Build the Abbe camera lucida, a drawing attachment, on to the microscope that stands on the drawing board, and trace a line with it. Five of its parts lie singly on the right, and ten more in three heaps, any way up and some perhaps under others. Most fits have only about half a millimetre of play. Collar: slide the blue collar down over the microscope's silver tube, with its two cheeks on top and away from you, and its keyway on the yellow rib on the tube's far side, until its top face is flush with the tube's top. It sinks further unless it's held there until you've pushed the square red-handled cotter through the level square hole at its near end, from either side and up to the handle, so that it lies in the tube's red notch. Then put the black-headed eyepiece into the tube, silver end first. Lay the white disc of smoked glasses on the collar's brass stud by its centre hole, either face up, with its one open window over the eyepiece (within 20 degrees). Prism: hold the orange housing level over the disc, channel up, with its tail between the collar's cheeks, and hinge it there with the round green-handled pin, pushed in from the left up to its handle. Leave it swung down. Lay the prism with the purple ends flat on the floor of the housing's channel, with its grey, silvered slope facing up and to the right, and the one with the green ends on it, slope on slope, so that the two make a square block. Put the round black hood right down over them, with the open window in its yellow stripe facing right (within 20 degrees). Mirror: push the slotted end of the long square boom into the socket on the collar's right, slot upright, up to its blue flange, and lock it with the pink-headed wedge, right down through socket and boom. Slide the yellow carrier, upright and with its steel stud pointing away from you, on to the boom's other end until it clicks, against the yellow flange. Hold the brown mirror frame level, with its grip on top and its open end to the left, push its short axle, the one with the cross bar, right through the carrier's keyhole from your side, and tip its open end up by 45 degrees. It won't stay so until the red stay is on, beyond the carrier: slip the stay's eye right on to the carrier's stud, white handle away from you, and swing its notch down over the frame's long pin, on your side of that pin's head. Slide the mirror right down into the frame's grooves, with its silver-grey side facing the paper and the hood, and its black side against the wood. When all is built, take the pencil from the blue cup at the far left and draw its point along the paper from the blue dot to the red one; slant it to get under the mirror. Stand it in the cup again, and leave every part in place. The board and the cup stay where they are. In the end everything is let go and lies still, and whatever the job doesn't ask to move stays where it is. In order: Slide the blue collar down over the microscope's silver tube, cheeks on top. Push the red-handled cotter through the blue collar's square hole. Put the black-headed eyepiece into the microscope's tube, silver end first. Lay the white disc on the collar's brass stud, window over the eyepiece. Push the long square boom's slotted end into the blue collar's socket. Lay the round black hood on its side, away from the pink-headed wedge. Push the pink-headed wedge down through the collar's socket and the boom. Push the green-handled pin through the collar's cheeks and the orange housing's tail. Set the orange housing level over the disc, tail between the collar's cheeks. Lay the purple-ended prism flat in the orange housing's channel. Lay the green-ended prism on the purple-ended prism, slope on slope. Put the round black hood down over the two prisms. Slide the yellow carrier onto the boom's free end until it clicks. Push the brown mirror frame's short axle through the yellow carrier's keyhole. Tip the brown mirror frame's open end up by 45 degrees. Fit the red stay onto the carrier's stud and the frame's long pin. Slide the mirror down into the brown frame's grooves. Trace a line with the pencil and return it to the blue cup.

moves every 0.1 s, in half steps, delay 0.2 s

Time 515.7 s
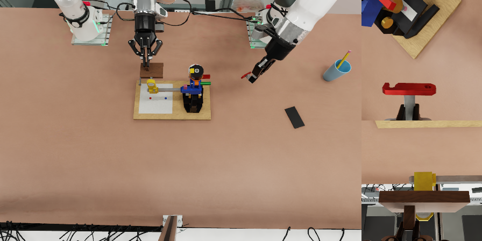C570 R469657363500550413600498499012e426585491 L571660352466588468569547555012e614557479

L473502501489538498490
L479510498492530497490
L482516495493526496490
L482524495495526497490
L488530497498518496490e554490440
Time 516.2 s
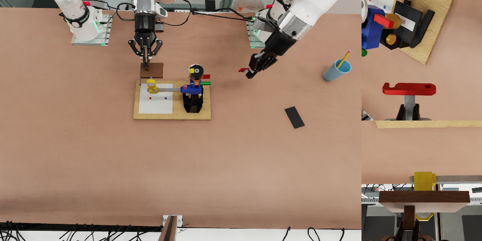C570 R469657363500550413600498499012e426585491 L566655353459586469581550531012e622556478

L494534498501510498490
L498534499
L502530501
L504528501
L504528501
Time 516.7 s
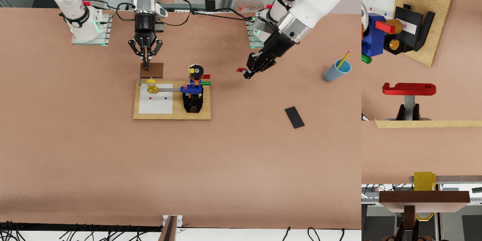C570 R469657363500550413600498499012e426585491 L564654352456585470583551522012e632555472

L503526499
L501518498
L501510498
hold
hold
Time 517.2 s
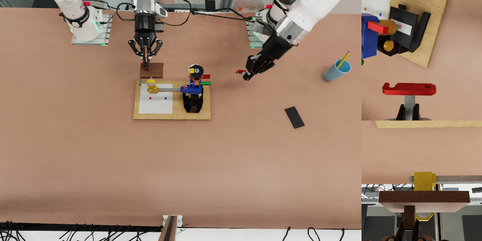C570 R469657363500550413600498499012e426585491 L564658352457586471584550522012e631554471

L498494499
L498494499
L498494499
L498494499
L498494499
L498494499
L498494499
L499496502
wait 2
